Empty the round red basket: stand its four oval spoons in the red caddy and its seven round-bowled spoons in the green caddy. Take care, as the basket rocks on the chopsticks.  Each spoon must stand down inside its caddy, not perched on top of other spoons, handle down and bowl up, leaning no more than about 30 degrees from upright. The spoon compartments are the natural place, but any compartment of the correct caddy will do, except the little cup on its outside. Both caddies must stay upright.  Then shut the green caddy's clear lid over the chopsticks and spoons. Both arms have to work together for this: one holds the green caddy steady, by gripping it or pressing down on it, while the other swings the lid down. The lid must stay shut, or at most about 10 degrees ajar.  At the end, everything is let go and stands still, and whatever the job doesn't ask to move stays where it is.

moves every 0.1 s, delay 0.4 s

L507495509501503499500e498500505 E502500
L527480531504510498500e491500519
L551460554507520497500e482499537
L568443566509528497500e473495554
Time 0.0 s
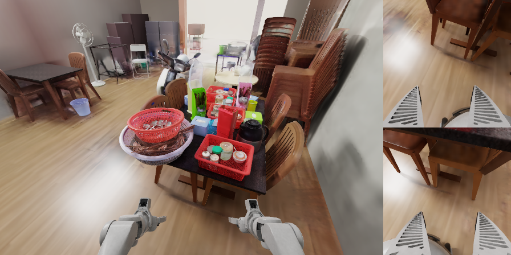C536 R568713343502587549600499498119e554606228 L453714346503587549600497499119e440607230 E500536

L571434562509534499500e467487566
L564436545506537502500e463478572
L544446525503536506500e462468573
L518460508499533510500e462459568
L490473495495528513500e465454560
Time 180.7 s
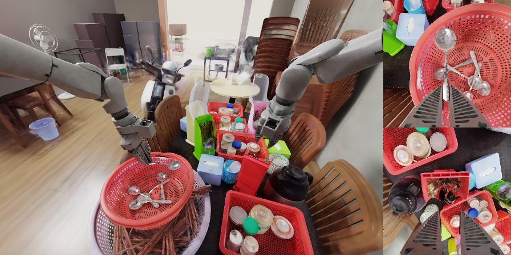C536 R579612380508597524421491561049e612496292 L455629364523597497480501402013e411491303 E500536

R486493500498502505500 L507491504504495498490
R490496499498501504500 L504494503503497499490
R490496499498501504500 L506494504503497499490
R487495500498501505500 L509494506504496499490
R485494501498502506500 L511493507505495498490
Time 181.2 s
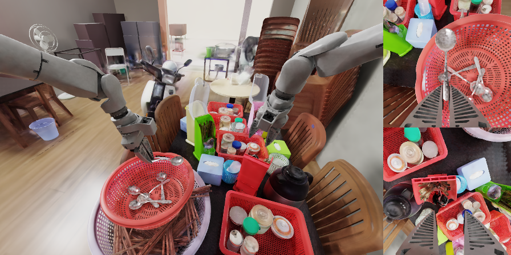C536 R572608381499597523425485564064e612496292 L458625365526596504489508401013e408488299 E500536

R485495500498502506500 L512492507505495498490
R485495500498502506500 L512493506504495498490
R485495500498502506500 L512493506504496498490
R486496500498502506500 L513494507504496498490
R486496500498501506500 L514495507504496498490
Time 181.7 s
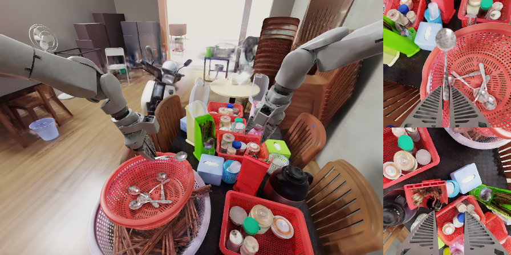C536 R567606382493597521427480566064e612497293 L462622367527596511495513401013e406487297 E500536

R485496500498501506500 L514496507504496498490
R485496500498502506500 L514497506504496498490
R485497500497502505500 L514497506504495499490
R485496500497502505500 L514497506504495499490
R490498499498501504500 L509498503503498499490
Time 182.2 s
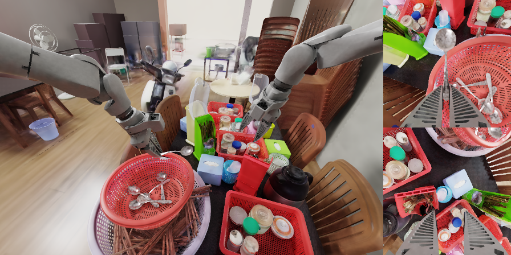C536 R560603383484597520432474568064e612499293 L468620370530594519504519402013e405486296 E500536

R490499499499500504500 L509499503502498499490
R487498500499501505500 L512499506503497499490
R484497501499502506500 L515500507504496499490
R485497502498502506500 L515500505504496498490
R486497502498502506500 L515500505503496498490
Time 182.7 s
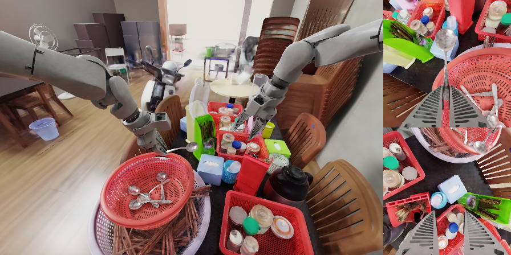C536 R555602384477596518436471571064e612501295 L474618372530592526511524404013e406486296 E500536

R486498501498501505500 L515500505503496498490
R487498500499501504500 L512500505503497499490
R487499500499501505500 L512501504503497499490
R485499501498501506500 L514501505503497499490
R485499501498501506500 L515502505503497499490
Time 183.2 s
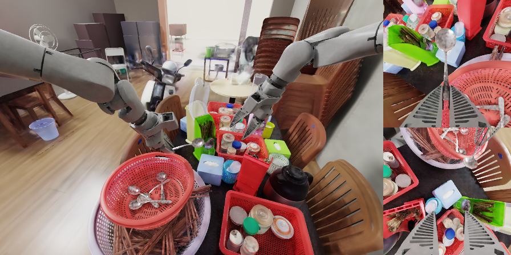C536 R549600385469593517441467573064e612503296 L481617375531589534519529406013e407487298 E500536

R485499500498501505500 L514501505504496499490
R485499500499501505500 L514501505504496499490
R486499501499501505500 L513502504503497499490
R487499501499501505500 L512502504502498499490
R490498501499501504500 L509501502502498499490
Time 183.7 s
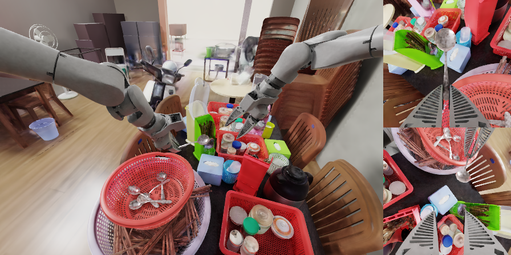C536 R544600386462591516445464575064e611505297 L487617377531586541526533409013e410489301 E500536

R490498501499501504500 L509500504502498499490
R490499501499501504500 L510500504502498498490
R490500501499501504500 L510500504503498498490
R490499501499501504500 L509500504503498499490
R491498501499501504500 L510500503502498499490
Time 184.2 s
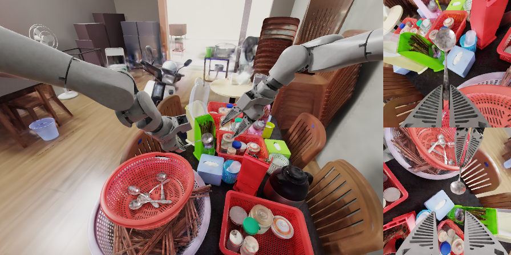C536 R539600387456589516449461577064e611507298 L492618378530584546532536413013e413491304 E500536

R492499501499500503500 L510499503
R492499500500500503500 L508499504502499498490
R492499500 L507498505502499498490
R492499499499501502500 L507499504502498499490
R493499500499501502500 L507499504
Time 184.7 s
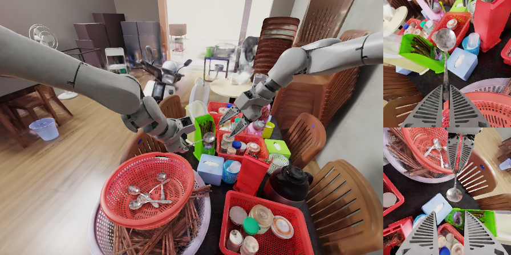C536 R536600387453587516452460578064e611509298 L495619379529582549535538415013e414492306 E500536

R493499500 L507499503
R493499500499500502500 L506498504502499499490
R493499500 L505498505
R495499500500500502500 L506499503
R495499499 L506498503501499498490
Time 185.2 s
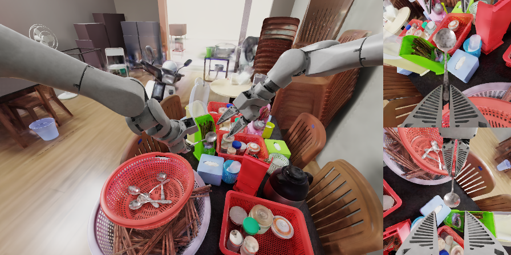C536 R534600388451586516454459579064e611510299 L497619380528581551537539416013e416493307 E500536

R494498499499500503500 L505497504
R494499499 L505498504
R495499499 L505498504502499499490
R495499499 L505498504
R494499499500500502500 L506498503
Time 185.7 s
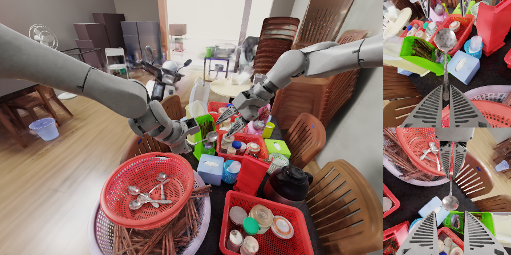C536 R533600388449585516455458579064e611510299 L498619380528580552539540417013e417494308 E500536

R495499499 L506498503501499499490
R495499499 L506498504
R496499499 L504498504
R496499500 L503497503
R496499500 L503497503
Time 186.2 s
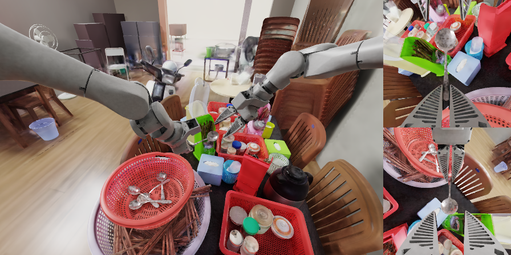C536 R532600388448584516456458579064e611511299 L499620381528580553540541418013e418495309 E500536

R497499500 L503497504
R497498500 L503497503
R497498500 L501498502
R498499500 L501499502
hold
hold
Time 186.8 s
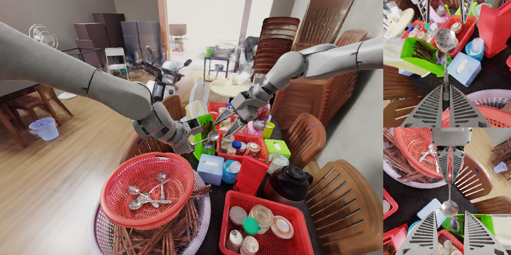C536 R531600388448584516456458579064e611511299 L500619381528579554541541418013e418495309 E500536

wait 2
R496505501
R493510502
R492513502
R493514502
R493514502
R493514503
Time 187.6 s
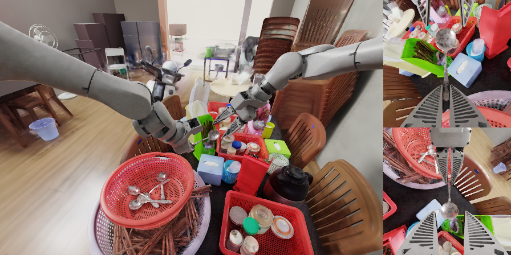C536 R529602388447583516457457579064e610512300 L500619382528579554541541419013e418495309 E500536

R493514503
R497510501
R500505500
R502502501500501499460
R502502501500501499460
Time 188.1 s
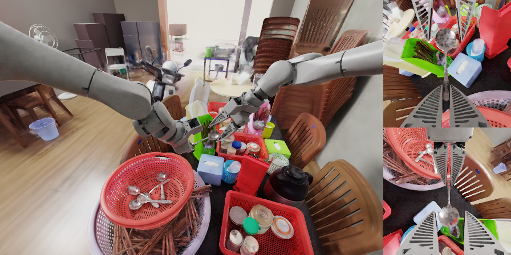C536 R525607389446583515457457580064e608514302 L500619382528579554541541419013e418495309 E500536

R501501500500500499460
R501500500500500499460
R501500500500500500460
R501500499500500500460
L500500499500500500514
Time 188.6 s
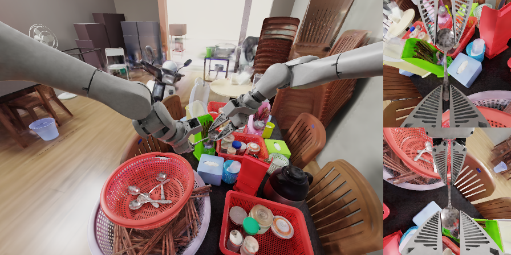C536 R525609390447583516458458580041e607515303 L500619382528579554541541419013e418495309 E500536

L500500499500500500514
L500500499500500500513
hold
hold
hold
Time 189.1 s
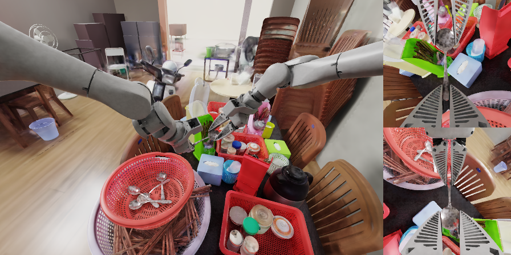C536 R525608390447583516457458580041e607515303 L500619382528579554541541419018e418495309 E500536

hold
R504499501 L498495497
R507497503 L496491493
R511496504 L495489491
R511495503 L493490491
R510495503 L492490491
R510495504 L492491491
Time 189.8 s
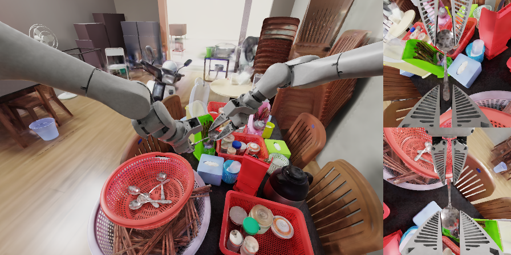C536 R525608390447583516457458580041e607515303 L501617381529579555541541419025e418494309 E500536

R506496506504496497490 L491499491499505503500
R502497508508492495490 L489507491498511506500
R498496508508493496490 L489508492498511506500
R499496507508493496490 L489507493498511506500
R499496507508491494490 L489508491498512506500
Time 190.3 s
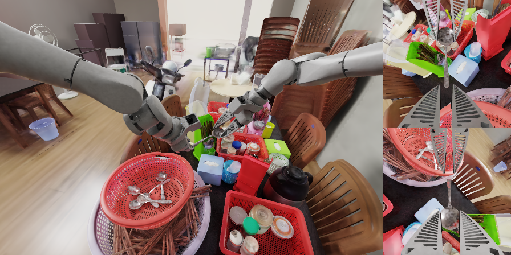C536 R530606391448584516456458579041e608515302 L499612377529579554540542418025e414490305 E500536

R498495506507492495490 L489507493498510506500
R499494507508492496490 L489506493498511506500
R500494506509491495490 L489507492499512506500
R498495504508492495490 L491505494499511505500
R498494505508492496490 L492505493498511505500
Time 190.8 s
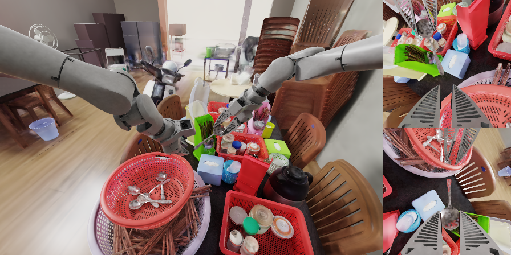C536 R531605394453586520442453566041e607512303 L495616373532583546518542411025e412488302 E500536

R500495505508492495490 L490506493498512506500
R499495504507492495490 L490506493498511505500
R498494505508492496490 L491505493498511505500
R499494505509491495490 L490506493499512506500
R500495504508492495490 L490506494499511505500
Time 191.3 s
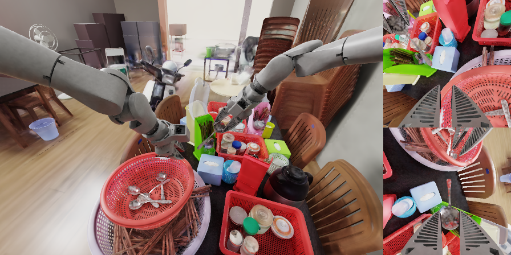C536 R532603397458587526429451550041e606509303 L490619368532587537495540409025e412486300 E500536

R500494505508492496490 L490506493498512505500
R500494506508492495490 L490506493498513506500
R500495505507493496490 L491506494499511506500
R499495505508492496490 L490506493499511506500
R500495507509491495490 L489507492498513506500
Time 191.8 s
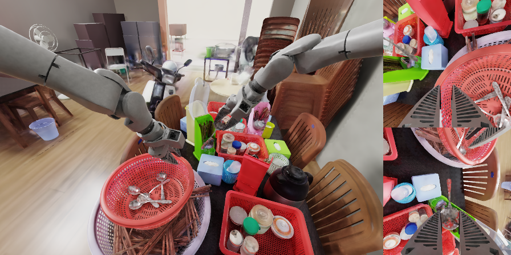C536 R532601399462586533417452530041e606505302 L485623363531591527470536412025e413484300 E500536

R499494507508493495490 L490506493498511505500
R499495507508493495490 L490507493498511506500
R499495507509491495490 L489508492498513507500
R498496506508492496490 L490507494498511506500
R498496507508493496490 L490509493498511506500
